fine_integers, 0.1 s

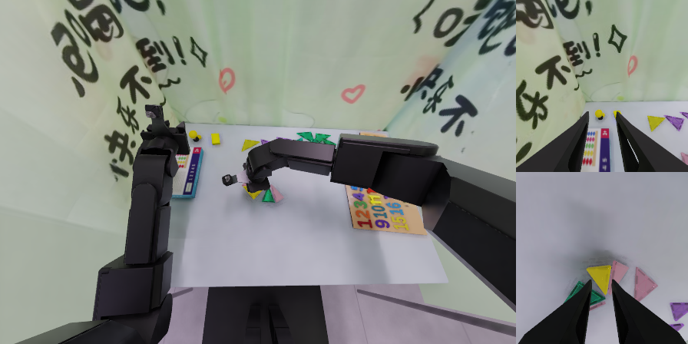R 466 48 56, 0 16 -99, 96 27 5, 29. L 572 266 255, 98 8 -20, 5 -99 -15, 40. Base. Camera 219 25 597, 50 1 -87, 0 -100 -1
46600,4751,5623,-18372,-24216,-2008,2938,57247,26561,25524,-23212,933,-18873,3979,0,0,0

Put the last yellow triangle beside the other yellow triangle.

46545,4858,5139,-18372,-24216,-2008,3000,57243,26555,25520,-23224,934,-18853,3938,0,0,-5
